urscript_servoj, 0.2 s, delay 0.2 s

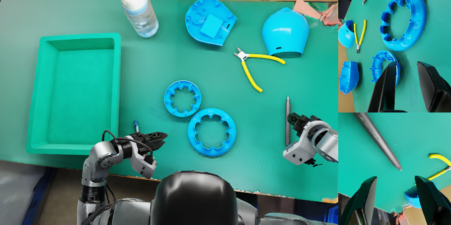R joints -4 -68 -9 -18 -40 -43 60, 232 -235 83, 38 13 -92, 45 84 31, 45. L joints 11 43 18 -29 9 -39 -73, 162 121 91, 26 -72 -64, -64 37 -67, 25. Camera 151 1 851, 11 14 -98, 6 -99 -13
servoj([-0.0746, -1.1787, -0.1651, -0.3146, -0.7034, -0.7464, 1.0539]) # right
rq_move(114) # right
servoj([0.1976, 0.7586, 0.3193, -0.4999, 0.1570, -0.6726, -1.2718]) # left
rq_move(178) # left

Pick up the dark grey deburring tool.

servoj([-0.1044, -1.1917, -0.1337, -0.3551, -0.8723, -0.8377, 0.9871]) # right
rq_move(117) # right
servoj([0.1254, 0.8179, 0.2059, -0.5436, 0.2641, -0.6557, -1.2490]) # left
rq_move(180) # left
